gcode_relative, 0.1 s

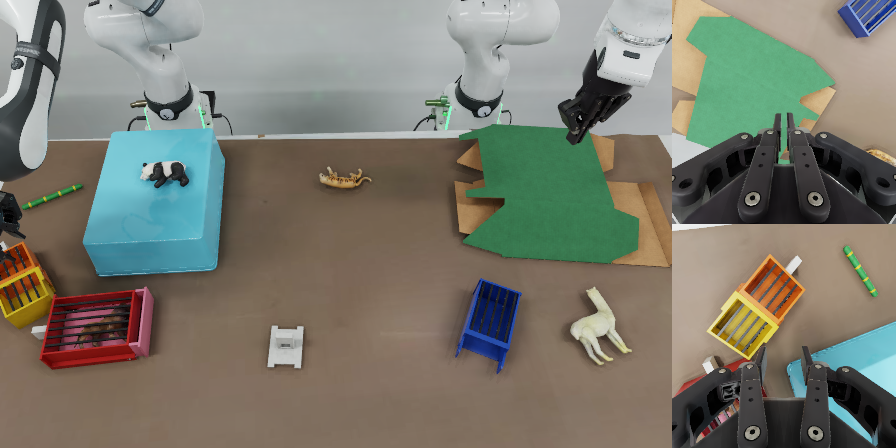R 554 -558 158, -29 -10 -95, -93 24 26, 39. L 435 421 288, 0 0 -100, 34 -94 0, 8. Camera 1052 -30 889, -59 4 -81, 4 100 2

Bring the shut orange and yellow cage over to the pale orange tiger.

T1 G91 G1 X-10.4 Y-15.6 Z2.0 A4.7 B-4.1 C-5.7 S38.3
T2 G91 G1 X0.0 Y0.0 Z0.0 A0.0 B0.0 C0.0 S8.5
